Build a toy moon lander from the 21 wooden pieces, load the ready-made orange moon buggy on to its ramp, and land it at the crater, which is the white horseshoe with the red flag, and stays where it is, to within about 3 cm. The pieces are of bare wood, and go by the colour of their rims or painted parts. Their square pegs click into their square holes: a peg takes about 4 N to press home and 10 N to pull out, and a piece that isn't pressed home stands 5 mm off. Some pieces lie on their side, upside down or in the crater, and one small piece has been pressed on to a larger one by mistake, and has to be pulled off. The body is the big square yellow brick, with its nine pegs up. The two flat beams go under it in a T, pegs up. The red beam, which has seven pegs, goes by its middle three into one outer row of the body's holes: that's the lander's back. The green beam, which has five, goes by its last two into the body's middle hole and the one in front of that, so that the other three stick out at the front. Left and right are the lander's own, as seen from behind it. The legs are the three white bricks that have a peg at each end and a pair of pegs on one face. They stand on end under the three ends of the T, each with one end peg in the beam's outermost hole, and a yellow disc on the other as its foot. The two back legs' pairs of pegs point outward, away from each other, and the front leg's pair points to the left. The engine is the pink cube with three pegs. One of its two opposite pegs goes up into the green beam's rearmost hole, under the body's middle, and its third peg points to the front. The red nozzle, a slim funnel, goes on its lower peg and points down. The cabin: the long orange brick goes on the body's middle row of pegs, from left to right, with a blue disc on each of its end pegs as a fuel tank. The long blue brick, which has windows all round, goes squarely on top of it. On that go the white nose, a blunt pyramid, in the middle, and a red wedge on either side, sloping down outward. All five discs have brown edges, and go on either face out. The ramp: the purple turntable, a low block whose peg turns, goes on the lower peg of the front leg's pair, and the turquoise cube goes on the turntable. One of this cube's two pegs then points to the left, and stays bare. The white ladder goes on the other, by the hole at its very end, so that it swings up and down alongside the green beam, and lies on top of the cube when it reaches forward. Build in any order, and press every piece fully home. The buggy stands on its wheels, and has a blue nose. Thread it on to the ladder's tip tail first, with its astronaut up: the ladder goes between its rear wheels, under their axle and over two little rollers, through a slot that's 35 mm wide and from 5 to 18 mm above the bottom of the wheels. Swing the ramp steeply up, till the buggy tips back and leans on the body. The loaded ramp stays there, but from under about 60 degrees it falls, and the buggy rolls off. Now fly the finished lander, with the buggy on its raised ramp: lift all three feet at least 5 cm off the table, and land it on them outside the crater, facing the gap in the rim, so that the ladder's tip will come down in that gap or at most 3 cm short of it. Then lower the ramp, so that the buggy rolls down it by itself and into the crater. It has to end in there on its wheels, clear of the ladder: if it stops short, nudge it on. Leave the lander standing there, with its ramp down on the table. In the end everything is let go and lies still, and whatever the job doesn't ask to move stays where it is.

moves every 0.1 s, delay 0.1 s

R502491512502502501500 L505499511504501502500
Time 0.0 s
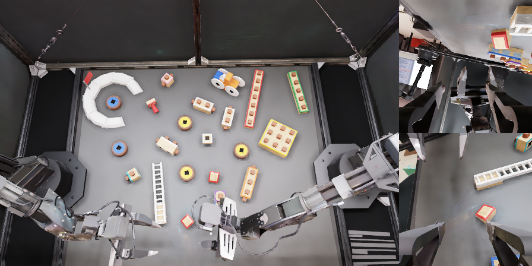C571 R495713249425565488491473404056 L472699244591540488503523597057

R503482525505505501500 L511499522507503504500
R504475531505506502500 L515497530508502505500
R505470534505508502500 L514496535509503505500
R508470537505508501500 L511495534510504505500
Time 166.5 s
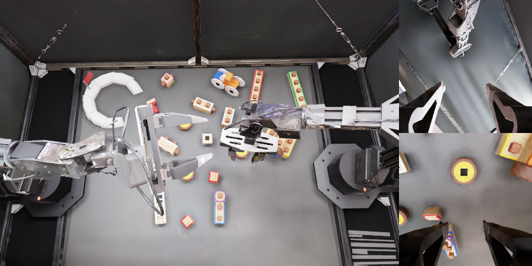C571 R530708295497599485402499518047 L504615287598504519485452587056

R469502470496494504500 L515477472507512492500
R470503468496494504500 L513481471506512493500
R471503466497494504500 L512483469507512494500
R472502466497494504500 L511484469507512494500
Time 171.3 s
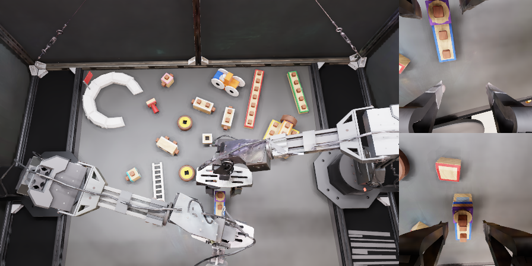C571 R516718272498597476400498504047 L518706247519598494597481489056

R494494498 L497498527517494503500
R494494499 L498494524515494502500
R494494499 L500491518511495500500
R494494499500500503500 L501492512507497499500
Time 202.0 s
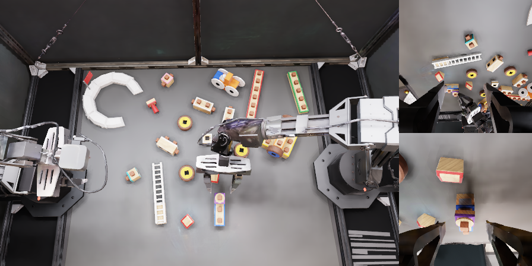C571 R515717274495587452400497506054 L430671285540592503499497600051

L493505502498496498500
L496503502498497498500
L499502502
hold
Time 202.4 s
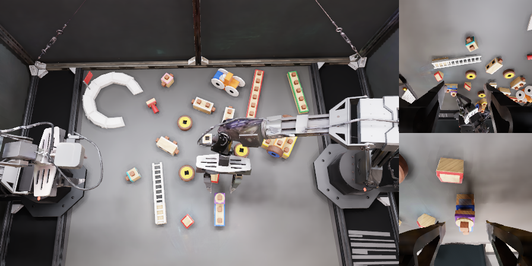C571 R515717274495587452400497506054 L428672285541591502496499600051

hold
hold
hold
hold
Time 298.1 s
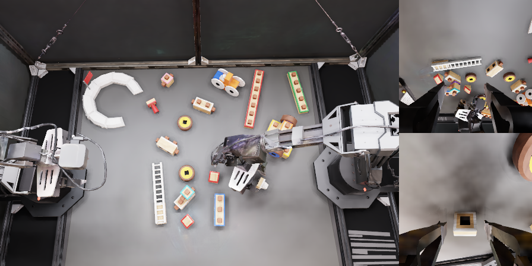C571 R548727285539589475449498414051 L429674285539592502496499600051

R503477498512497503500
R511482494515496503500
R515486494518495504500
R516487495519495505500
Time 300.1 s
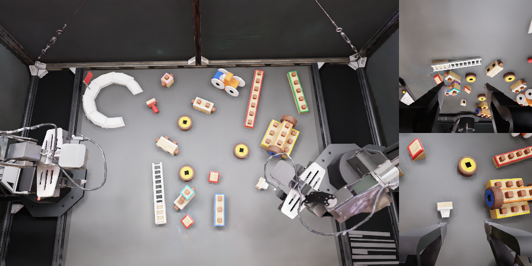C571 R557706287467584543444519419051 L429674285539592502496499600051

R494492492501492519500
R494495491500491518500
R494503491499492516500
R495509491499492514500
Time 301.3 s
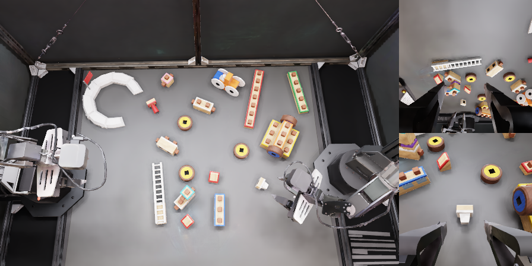C571 R553717283436569533452497412051 L429674285539592502496499600051

R497512504
R497510504
R497510504
R498510503
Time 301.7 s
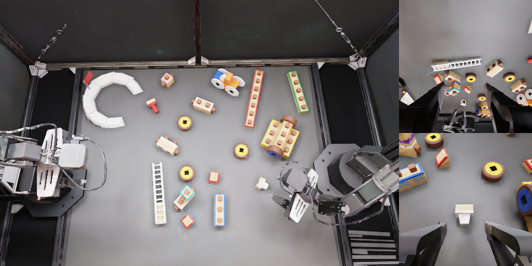C571 R552721283436569532452497412051 L429674285539592502496499600051

R498508503
R499505501
R500503501
R500502501
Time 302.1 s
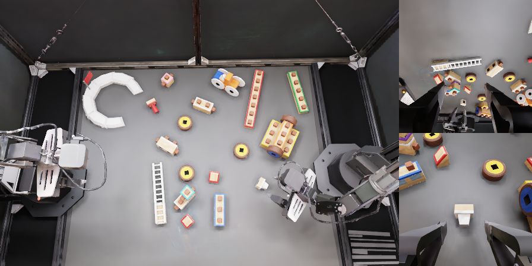C571 R551723284436569532453497412051 L429674285539592502496499600051

R500502501
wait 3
R501503502
hold
hold
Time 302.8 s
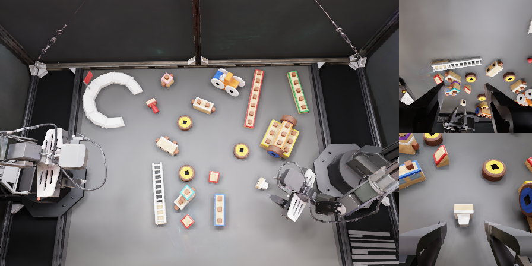C571 R551723284436569533453498412051 L429674285539592502496499600051

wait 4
R493502500499500501500
R488504501
R489503501499501501500
R488503499
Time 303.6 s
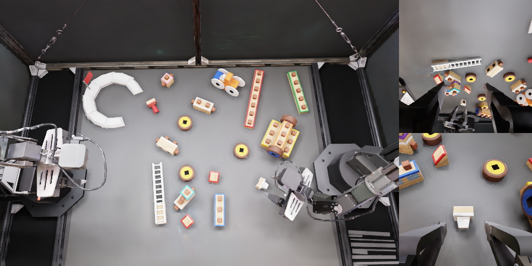C571 R549725285436569533453498412051 L429674285539592502496499600051

R489504499
R488504500
R491501499
R492501499
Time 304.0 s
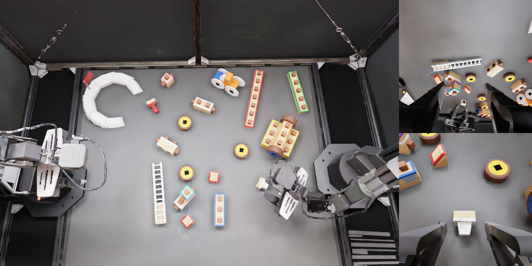C571 R547727286436569533452498412051 L429674285539592502496499600051

R491502498
R490502499
R490502499
R492500499
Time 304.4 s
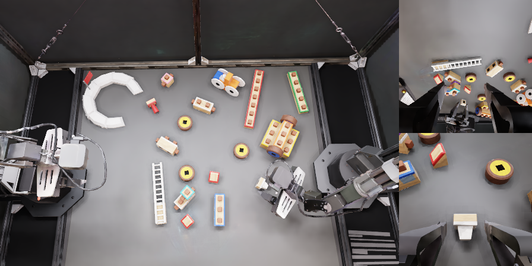C571 R545729286436569533452498412051 L429674285539592502496499600051

R494499498
R495497497
R495497497
R495497497
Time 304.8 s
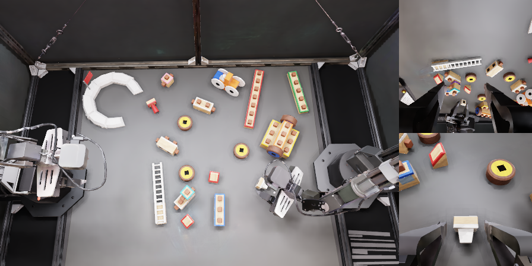C571 R545729287436569533452498412051 L429674285539592502496499600051

R496497498
R496496497
R496497496
R496497497
R496497497
R496497498
R496497497
R496497497
R496497497
R496497497
R496497497499500502460
R496496497499500502460
R497497498499500501462
R498498498499500501470
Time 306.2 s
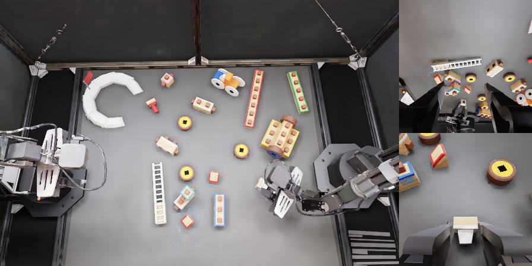C571 R544729287436569533452497412030 L429674285539592502496499600051

R497497497499500501470
R497497498500500501470
R498497498
R497498497
R498498498
R497497497
R496497497
R497497498
R497497497
R497497497
R498498498
R498498497
R498498498
R497497498
R498498498
R496489497499500502490
R495480497498501503490
R494471497498501503490
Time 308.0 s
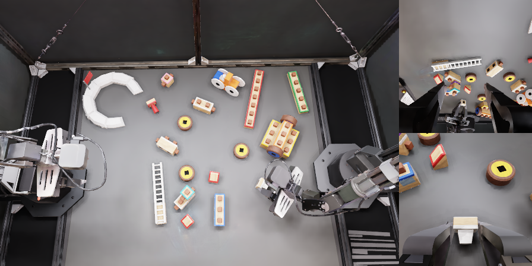C571 R544728287436569533452497412030 L429674285539592502496499600051

R496468499498502502490
R498473502498506499490
R499478504496509497490
R500490505496512494490
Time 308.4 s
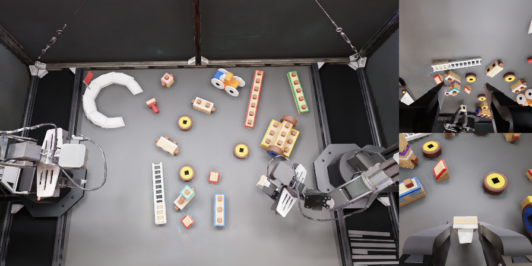C571 R544720287436569534450496413030 L429674285539592502496499600051

R502498506495514492490
R502502504494515491490
R502504502493516490490
R502505500492516490490
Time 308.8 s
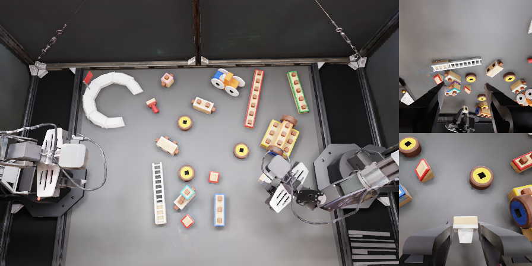C571 R546720290452578540435499424030 L429674285539592502496499600051

R502505497491516490490
R502505495490516491490
R501505493489515491490
R499504490488514491490
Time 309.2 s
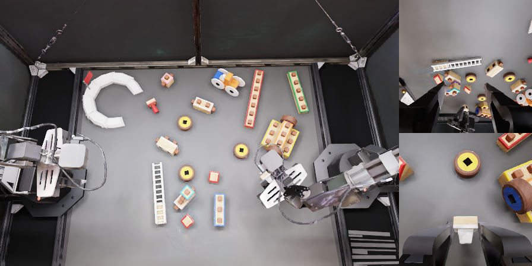C571 R549723290471587541421503438030 L429674285539592502496499600051

R498504489487514491490
R496503486486514492490
R495502485486514492490
R493501482485513492490
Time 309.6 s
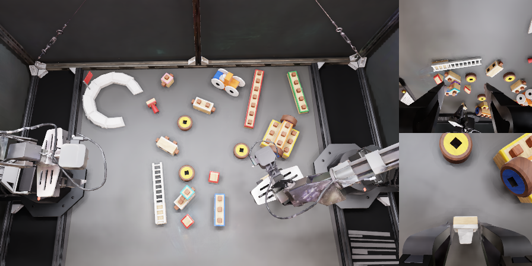C571 R551726287490594532412506453030 L429674285539592502496499600051

R491499481484512493490
R488497479483511495490
R486496479483512495490
R484495478482511496490
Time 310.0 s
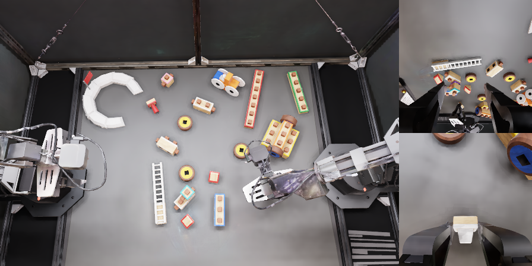C571 R551727281503598518407509464030 L429674285539592502496499600051

R481493477482510497490
R477491478481510498490
R476490479481510499490
R472487480480510500490
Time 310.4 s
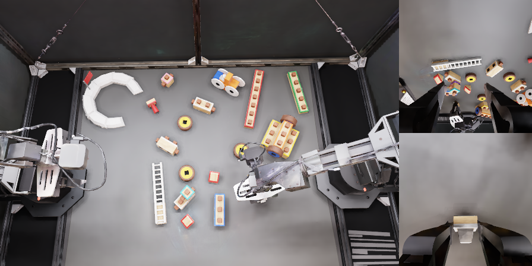C571 R547726273512599494404511476030 L429674285539592502496499600051

R471485481480510501490
R468482482480509503490
R466481482480509504490
R463479485480509505490
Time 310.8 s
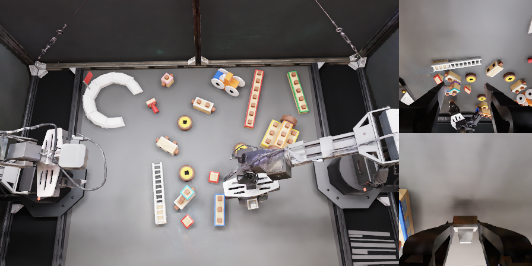C571 R539723266513595471401509485030 L429674285539592502496499600051

R462478488480509506490
R461475491480508507490
R461474492481508508490
R471479493486505507490
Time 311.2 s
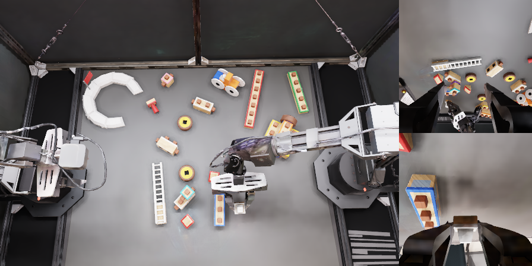C571 R528718262507586450400505495030 L429674285539592502496499600051

R474479496489504508490
R475480498490504508490
R475480499490504508490
R477481500491504507490
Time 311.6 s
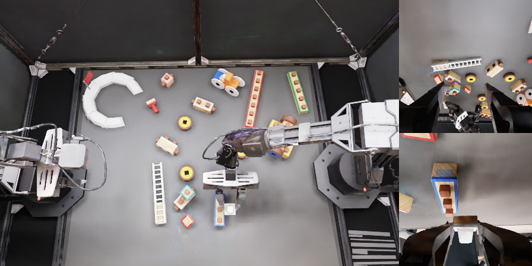C571 R521715261501580440400501500030 L429674285539592502496499600051

R484484499494502506490
R487489498496501506490
R488493498496501506490
R487496499497501506490
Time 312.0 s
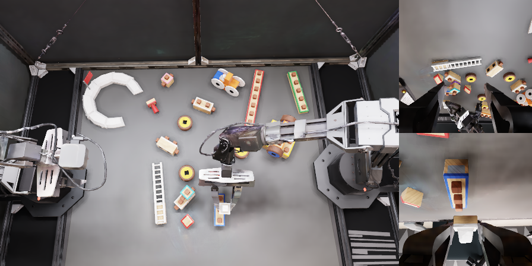C571 R517713261497575434400499504030 L429674285539592502496499600051

R487496500497502505490
R487495500497501505490
R486494500497501506490
R488493499498501506490
